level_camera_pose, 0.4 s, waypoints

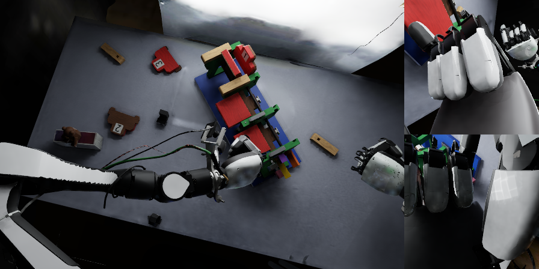R 458 844 163, 19 94 28, 92 -7 -38, 22, tips 44 98 70, 47 49 75, 26 78 11, 41 75 -2, 54 74 -18. L 73 835 182, -7 94 33, 99 10 -6, 23, tips 40 -96 75, 40 -46 77, 23 -72 15, 36 -75 1, 52 -72 -12. Camera 985, 0 97 24, 100 0 0
R615711291519594528592493462022t500500500i500500500m500500500r500500500l500500500 L518709296493594533599510494023t500500500i500500500m500500500r500500500l500500500

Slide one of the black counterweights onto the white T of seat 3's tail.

R615711291519594529592493462021 L506722297489599491595507470029
